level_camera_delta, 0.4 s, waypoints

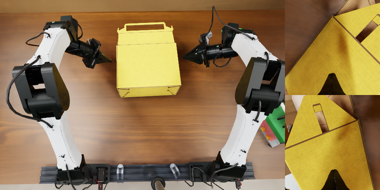R 185 705 398, -88 46 7, 42 86 -29, 0. L -138 700 380, 71 70 3, 52 -55 66, 0. Camera 791, 0 95 31, 100 0 0

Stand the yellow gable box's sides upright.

R475505490500500499500 L530510500500501499500
